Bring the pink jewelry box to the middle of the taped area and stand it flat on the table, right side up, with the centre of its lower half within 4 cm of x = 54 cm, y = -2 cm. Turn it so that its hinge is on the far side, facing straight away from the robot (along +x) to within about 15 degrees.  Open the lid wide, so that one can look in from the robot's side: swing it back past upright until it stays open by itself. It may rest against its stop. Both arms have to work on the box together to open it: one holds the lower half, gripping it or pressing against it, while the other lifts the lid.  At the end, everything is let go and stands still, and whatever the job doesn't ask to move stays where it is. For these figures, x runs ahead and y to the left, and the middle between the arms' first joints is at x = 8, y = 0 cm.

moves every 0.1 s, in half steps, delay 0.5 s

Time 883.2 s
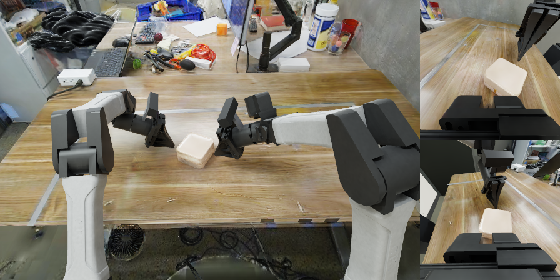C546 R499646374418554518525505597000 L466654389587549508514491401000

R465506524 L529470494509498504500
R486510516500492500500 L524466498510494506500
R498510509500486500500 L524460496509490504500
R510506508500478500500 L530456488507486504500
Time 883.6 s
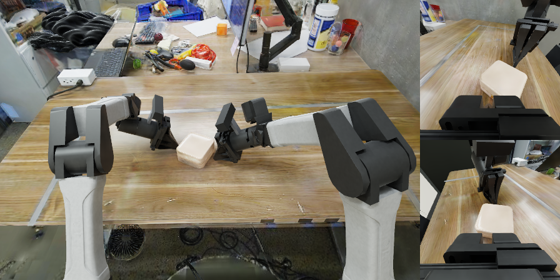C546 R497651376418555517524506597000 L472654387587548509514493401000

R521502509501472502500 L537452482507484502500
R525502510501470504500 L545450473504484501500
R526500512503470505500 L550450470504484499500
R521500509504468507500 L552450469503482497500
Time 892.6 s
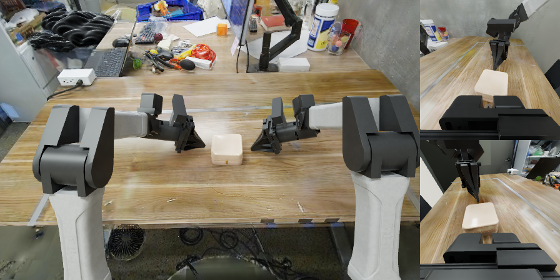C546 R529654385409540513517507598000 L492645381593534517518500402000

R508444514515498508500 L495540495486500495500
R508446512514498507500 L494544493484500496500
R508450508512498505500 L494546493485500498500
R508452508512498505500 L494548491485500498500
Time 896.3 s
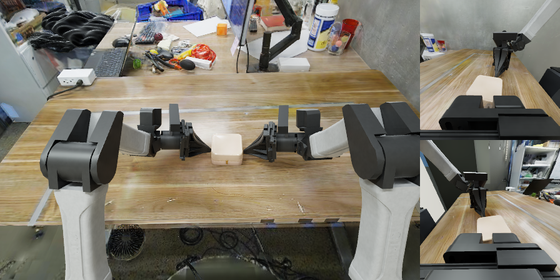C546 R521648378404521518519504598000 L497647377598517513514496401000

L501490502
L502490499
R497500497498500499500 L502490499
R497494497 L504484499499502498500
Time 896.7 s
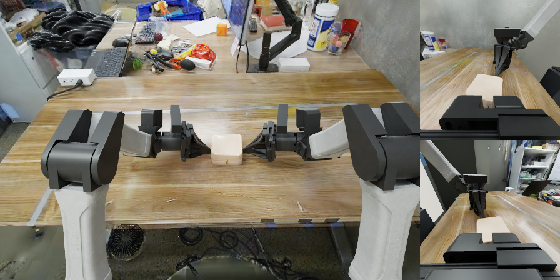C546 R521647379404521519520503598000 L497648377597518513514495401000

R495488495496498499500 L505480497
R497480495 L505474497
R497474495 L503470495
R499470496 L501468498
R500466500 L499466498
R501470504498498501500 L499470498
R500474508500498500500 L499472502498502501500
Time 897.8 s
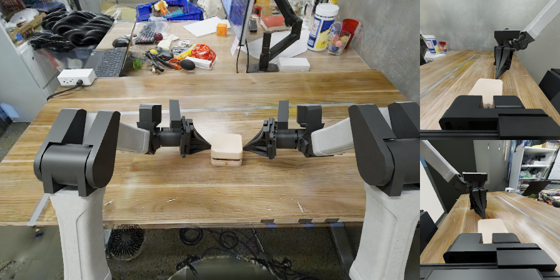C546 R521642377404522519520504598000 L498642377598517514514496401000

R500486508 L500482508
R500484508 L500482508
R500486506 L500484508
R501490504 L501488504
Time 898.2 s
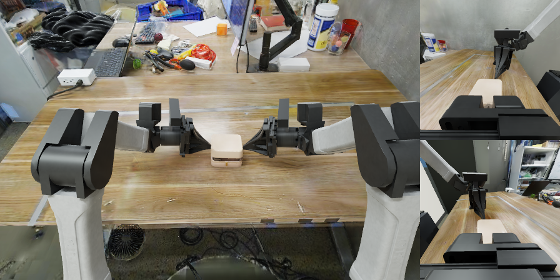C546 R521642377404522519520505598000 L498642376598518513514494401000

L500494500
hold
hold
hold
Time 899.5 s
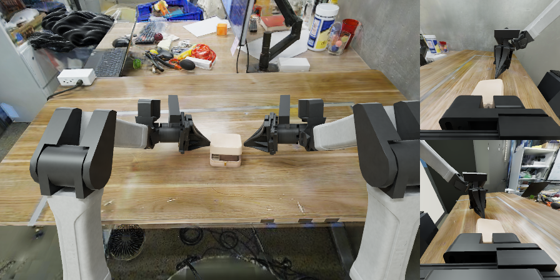C546 R523640379404522520521504598000 L496640378597518515516496401000

R484536473497520495500 L504546468497490505500
R479530475497514495500 L502548470493490506500
R482524478497510497500 L505542472491492505500
R493516489499510498500 L504530484495494503500
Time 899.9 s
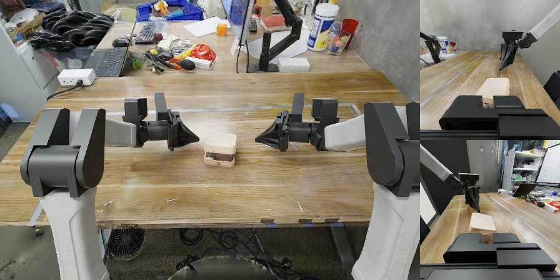C546 R531640382407521529530501596000 L488638382596517522522498403000

R501514496499510498500 L502524491497494503500
R504512499498508499500 L499522496497494503500
R502510499498508499500 L500524494497494503500
R502510499498506499500 L500524494495494503500
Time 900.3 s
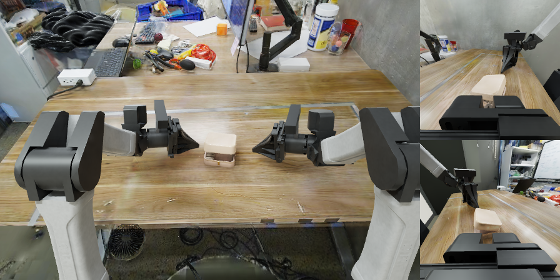C546 R527645376408524531533503594000 L488642377595519523524497403000

R502510499498506499500 L500524492494494502500
R501508498 L500520494494496502500
R499506498 L499514496
R499504498 L498508501
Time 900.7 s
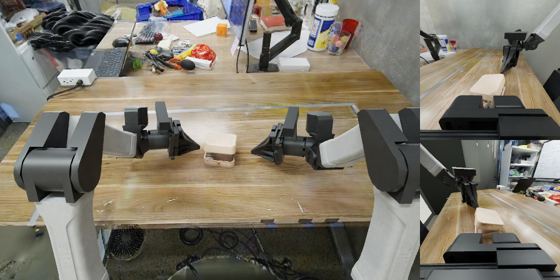C546 R527645376409524532534503594000 L489642377595519524524498403000

L500506500
L499508498
L499508498
L501506498
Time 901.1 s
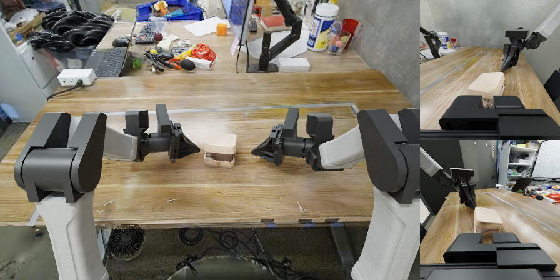C546 R528646376409525534536503593000 L489644376595520525526497404000

L501506498
L499506498
L499506498
L499506498
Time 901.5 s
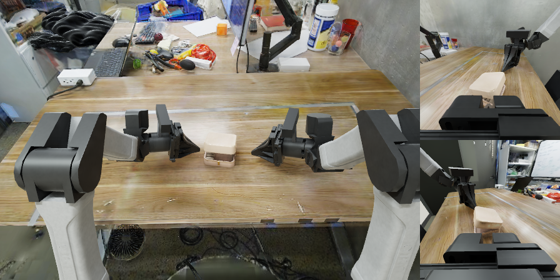C546 R528646376410525535537503593000 L489644376594520526527497404000

L499506498
R495498505502506501500 L500510494498504501500
R491494511504512501500 L501514489496508501500
R476494511502518501500 L502516491496514499500
R464490512504522501500 L500518494496518499500
R456492508502520501500 L507512502498518499500
R458494507502516501500 L511504509501514498500
R468494511502512501500 L522498506501510498500
R475496513502508499500 L530496504503508495500
R481498513 L535502501503508495500
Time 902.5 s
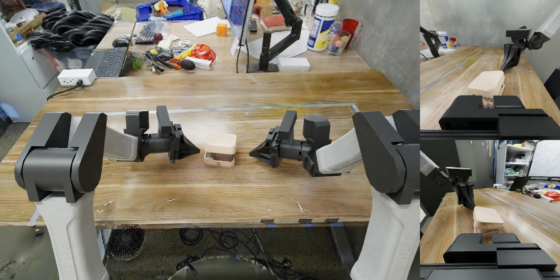C546 R525647375411525538541504591000 L489646376595521524525497403000

R483500513 L534508501503506497500
R487500512 L523522502
R489498513501502502500 L515532500
R493498514 L508536498498500499500
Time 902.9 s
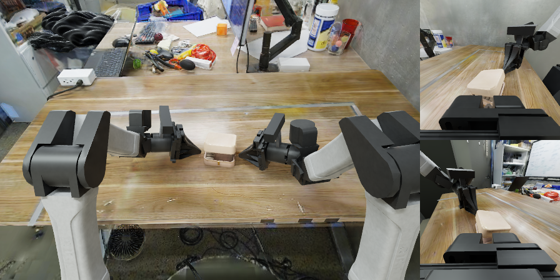C546 R517647375413525543545503589000 L490647376596522519520497402000

R495498514 L503536497
R497500513 L503532497
R497500513 L501532496492500502500
R497500513 L500532494492498502500
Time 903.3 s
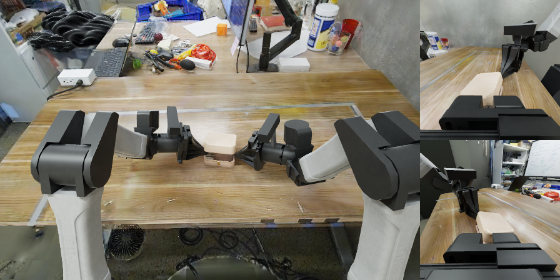C546 R514647374414526543545503589000 L495648376596520517517498402000

R497500513 L500532494492498502500
R497500513 L500532494492498502500
R497502511 L500530494490500503500
R498508507 L500530494490500503500
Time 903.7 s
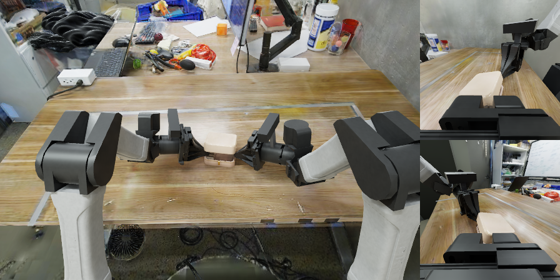C546 R514647374414526543546504589000 L496649376597519517517500401000

R499510502 L500530494490498503500
R498506501 L500530494488498503500
R500504500 L500530494490498503500
L498530492488498503500
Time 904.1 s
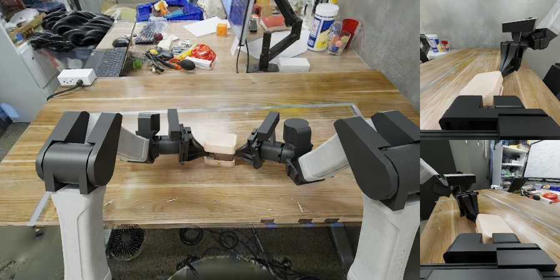C546 R514646376414525544546503589000 L496649376597518517517501401000

L498530492488498503500
L498530492489498505500
L500528492488498503500
L500528492488498503500
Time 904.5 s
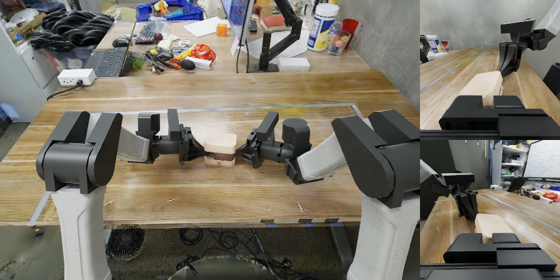C546 R514647376414525544546503589000 L496649376597518517517501401000

R502502499497502497500 L500528492488498503500
R502502499493504496500 L500528492488498503500
R499492504492506492500 L500528492488498503500
R496482507489506491500 L500528492488498503500
R493468514492504492500 L500528492488498503500
R493450519 L500528492488498503500
R491440527503500497500 L500530492488498503500
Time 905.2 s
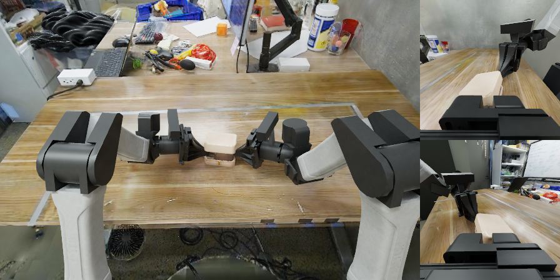C546 R514647376414525544546503589000 L496649376597518516517501401000

R490436534508498500500 L499528490488498503500
R490440538510496499500 L499528490486498504500
R492450539508496500500 L499528488486498504500
R496468538506496500500 L499528488486500504500
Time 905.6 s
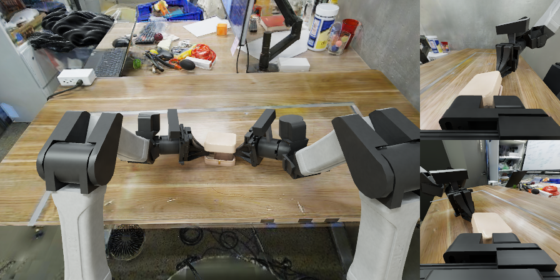C546 R514648378416531545549508587000 L496649376597518517516502401000

R497486536502494499500 L501528487486500504500
R504510532498494499500 L499528488485498504500
R508522531493494498500 L499528488485498504500
R511524526493494498500 L499528488485498504500
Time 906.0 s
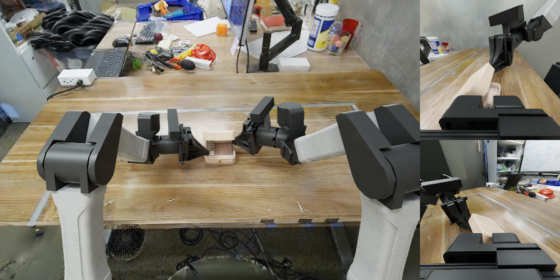C546 R513640386417530547551505586000 L496649377597517517517503401000

R515522525495496497500 L499528488485498504500
R517520516495496497500 L499528488485498504500
R516518506495496497500 L499528488485498504500
R519514495495496497500 L498528486485498504500
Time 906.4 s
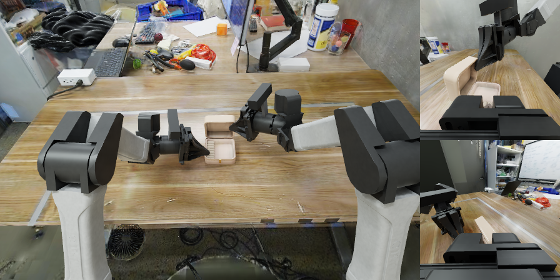C546 R511636394416527548550502587000 L496649377597517517516503401000

R525512485495494497500 L498526484483498505500
R543510474495494495500 L497514482481500505500
R559506465493496496500 L494502479479500506500
R571506456492496494500 L491486475477500506500
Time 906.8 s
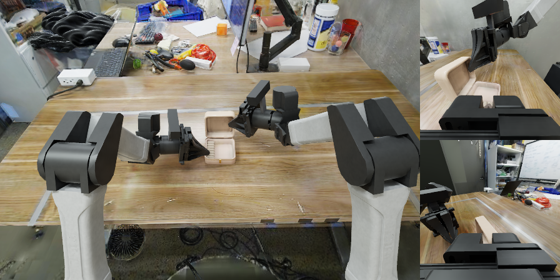C546 R511637399416526547549502587000 L496649377597517517516503401000

R577500446490498492500 L486470471477500508500
R564488439491494490500 L469462469478500512500
R548480433491492488500 L453456471479502516500
R539480429490488486500 L436448484486502518500
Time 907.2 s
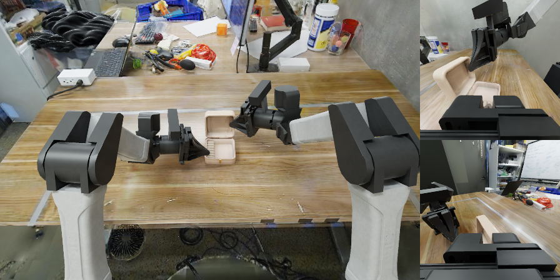C546 R513637398415527545548503588000 L496649377597518516516502401000

R538486426488488487500 L422442494493502521500
R541492429488490487500 L413432509503500520500
R542492433488492487500 L419422522511502518500
R532490444492494492500 L441424528518502512500
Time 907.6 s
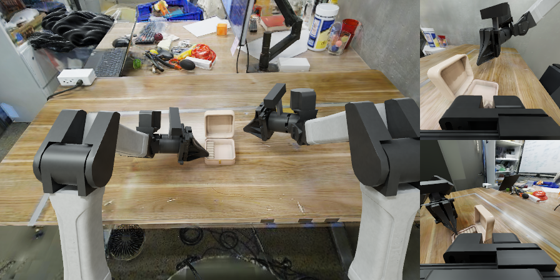C546 R524638394417532546550504587000 L495649374596525513515493401000

R523486454495494495500 L457434532518500505500
R515488463498494499500 L474456519513500503500
R510490466498494499500 L481464515513500501500
R508490469 L486464516512500499500
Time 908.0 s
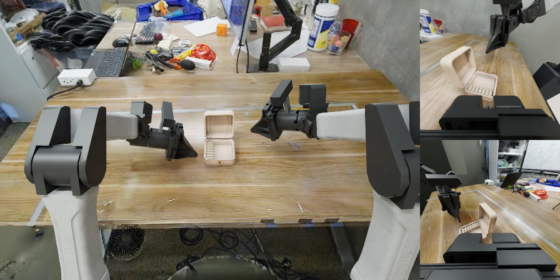C546 R529635388419539543548503588000 L483645374593536511517488402000

R507488471 L487462520514500498500
R507486473 L488460524516498498500
R505484474 L488458524518498497500
R504488478 L489460522516498498500
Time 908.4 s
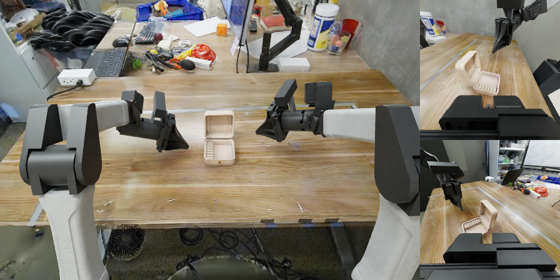C546 R531635386419542542547503588000 L480642376592539511517490402000

R502496485 L493462519516500498500
R501506489 L500466515514502498500
R500510494 L504472507510502497500
R501506498 L504478501506502498500
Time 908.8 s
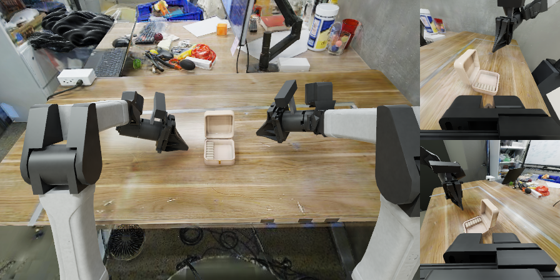C546 R532634384419542541546503588000 L479642376591539511517489402000

L504482499
L504484499
L504490499
L504494499
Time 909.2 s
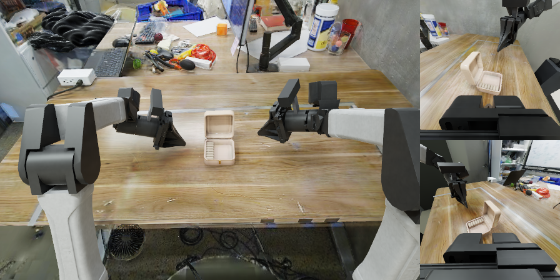C546 R532633382418542540545504589000 L477640379591539514517494402000

L503500497
L503502497
L503502495
L501502496
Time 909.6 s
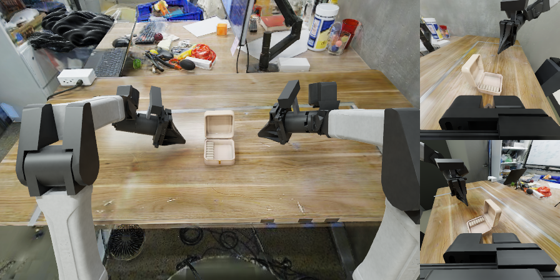C546 R532633382418542539545504589000 L477638379591538514517496402000

L501504496
L501504496
L501504498
L499504498
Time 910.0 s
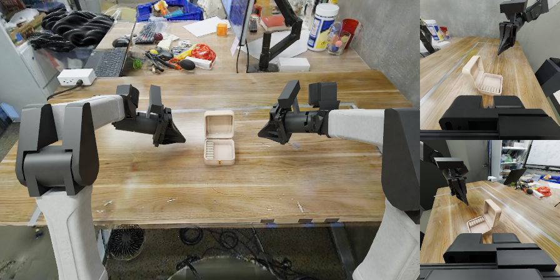C546 R532633382418542539545504589000 L478637379592538514517497401000

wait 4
R496498507502500501500 L504500507503496497500
R491496511503500503500 L509498516507494494500
R478496518506498507500 L517500518508490492500
R467496523506494509500 L525502516509488489500
R458500528505492511500 L532504512509488487500
R450506528503490512500 L540502512511488487500
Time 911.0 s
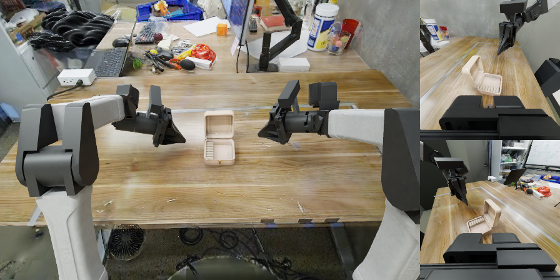C546 R532633382418542539545504589000 L478637379592538514517496402000

R441506526503488512500 L540500512513488486500
R441504526505488511500 L538500510513486486500
R441502528505488511500 L537498513513486486500
R443502528505490511500 L535498513513484486500
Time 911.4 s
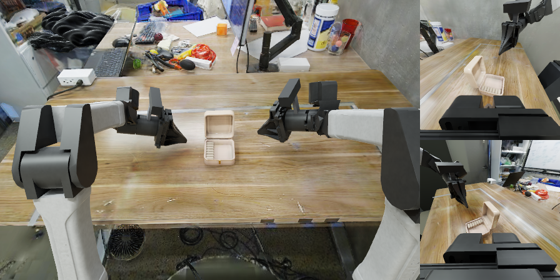C546 R532632384418539541545502589000 L479638380592535519521496402000

R443504526503490512500 L532502512511484489500
R442506524503490512500 L532506510511482489500
R446506523503490510500 L527514509511484493500
R450508522500492508500 L525526508507484494500
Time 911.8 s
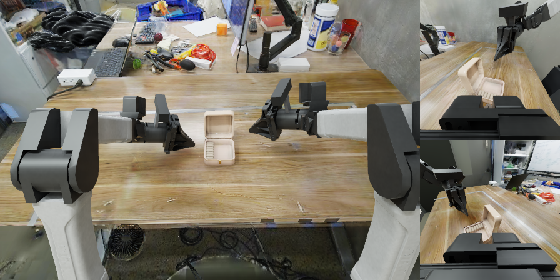C546 R525633388414535537541503591000 L486641378593527523525496403000

R454506521500494506500 L519542507503488497500
R455508518499494504500 L514560505500490500500
R459508517 L511574501494490502500
R463510518 L507580494490492503500
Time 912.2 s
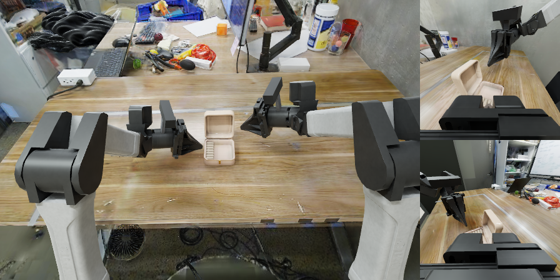C546 R518634392412531535538503593000 L492643377594521527529497404000

R471514522 L504568493488492503500
R476518527 L500554494490492503500
R481522530 L499544496492492502500
R483524529494498500500 L497544497492492502500
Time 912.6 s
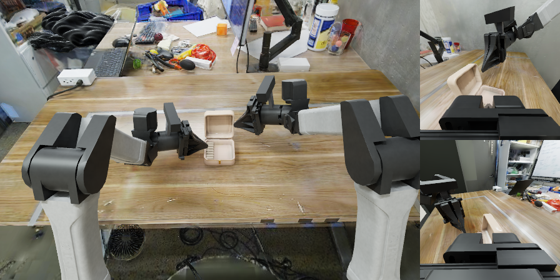C546 R514634395410529533535502594000 L495644378594518530530501405000

R486524525494498500500 L498544494492492502500
R486526516492498500500 L498546494490494503500
R490526503492498500500 L498548492490494503500
R493526496492498500500 L498542492488494503500
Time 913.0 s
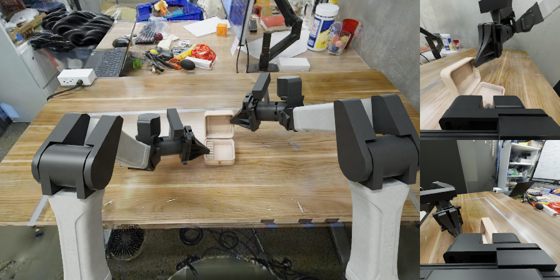C546 R512633399410528533535501594000 L496648378594519529530500405000

R508526483492496500500 L497528488488496503500
R522524475492496500500 L496522486485496504500
R537526461489494499500 L493504483483498505500
R555526452489496497500 L493488481481498505500
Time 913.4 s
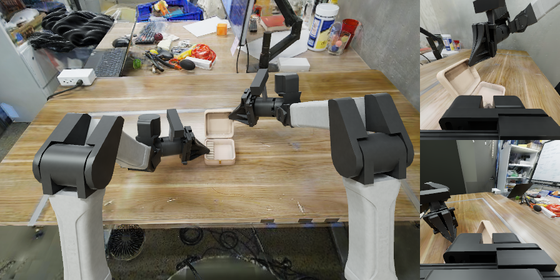C546 R511633403410527533535499594000 L496649378594518530531500405000

R560514446488496493500 L479478477478498510500
R562502444489496489500 L467468472477500515500
R551488443492492486500 L445462471480504518500
R541488437491490484500 L426454479485506523500
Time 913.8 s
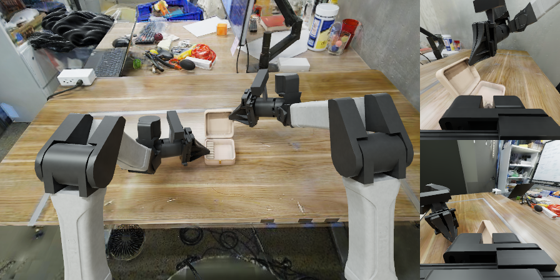C546 R512634402409527532533501594000 L496649378594518531531500405000

R536490441490490484500 L411442493493504521500
R535490447490490486500 L410432497499504519500
R528484466495494489500 L433424506508504512500
R520472482502496493500 L454420514515504508500
